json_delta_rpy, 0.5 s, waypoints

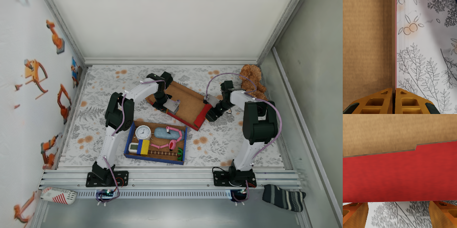R 346 -225 34, 11 37 -92, 78 -61 -15, 60. L 369 26 38, -10 -24 -97, -84 54 -4, 2. Camera -179 -1 946, 50 0 -87, 0 -100 0

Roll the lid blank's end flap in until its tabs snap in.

{"right": {"position": {"x": 36.5, "y": -4.5, "z": 14.0}, "rotation": {"roll": 3.0, "pitch": -0.1, "yaw": 8.6}}, "left": {"position": {"x": -8.3, "y": -13.2, "z": 2.8}, "rotation": {"roll": -2.3, "pitch": 1.6, "yaw": 1.0}, "grip": 0.00}}
